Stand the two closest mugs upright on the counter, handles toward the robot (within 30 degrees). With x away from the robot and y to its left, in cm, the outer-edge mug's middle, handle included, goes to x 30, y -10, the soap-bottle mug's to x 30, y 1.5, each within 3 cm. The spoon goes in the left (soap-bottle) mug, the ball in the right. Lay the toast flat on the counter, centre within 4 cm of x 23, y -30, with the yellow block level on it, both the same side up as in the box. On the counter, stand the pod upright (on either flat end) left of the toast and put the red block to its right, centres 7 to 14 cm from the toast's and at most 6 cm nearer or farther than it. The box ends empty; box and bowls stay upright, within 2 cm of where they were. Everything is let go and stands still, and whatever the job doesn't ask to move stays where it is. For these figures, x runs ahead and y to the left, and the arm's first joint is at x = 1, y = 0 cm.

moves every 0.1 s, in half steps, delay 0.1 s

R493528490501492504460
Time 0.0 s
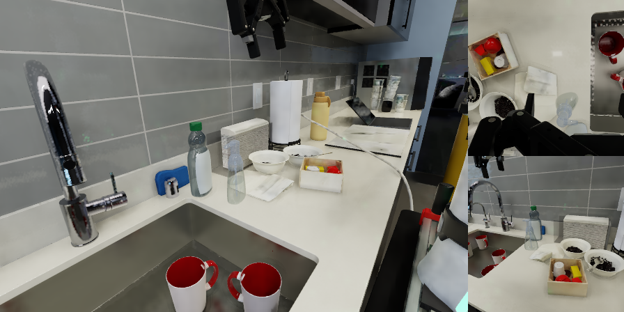C520 R519496375524597506433521429089e603428308

R486554479502486506460
R485560475502484508460
R490572465502480506460
R495576458500478508467
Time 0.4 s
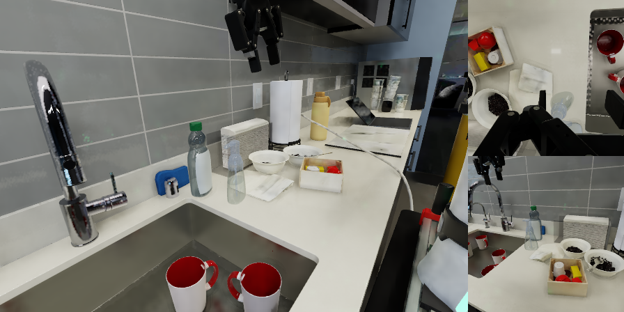C520 R516504373523597508437521425056e604428307

R497582453500476508477
R501564460500482508486
R503566458500480508500
R500570456498480509500
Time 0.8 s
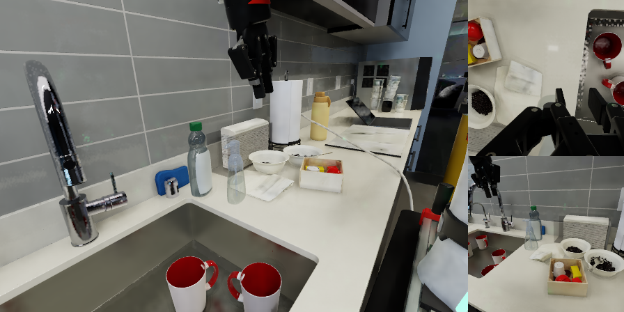C520 R515515368521597511444521420033e605428306

R499580452498476509500
R499564461498482509500
R499566461498480509500
R499568459496480509500
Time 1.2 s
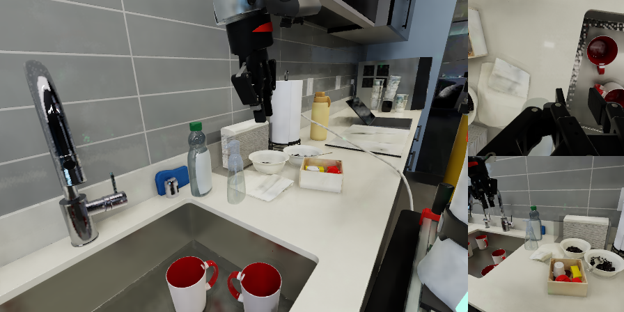C520 R514526363518598512451519415033e607429306

R497576453496476509500
R499562461498482509500
R498564461498480509500
R495568460498480509500
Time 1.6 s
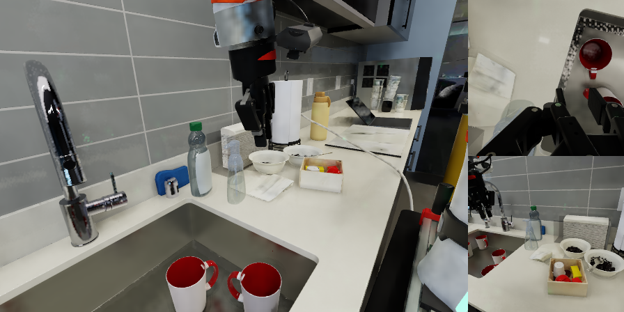C520 R513536358514598513458518411033e607429306

R494578454496476507500
R496564462495482505500
R495568460495480505500
R491574459496480507500
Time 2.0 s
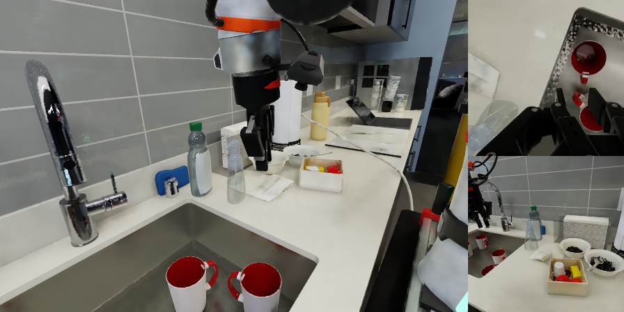C520 R513546353511598514466517407033e606428307

R490584455496476507500
R494568462495482505500
R493570460495482504500
R491572461495480505500
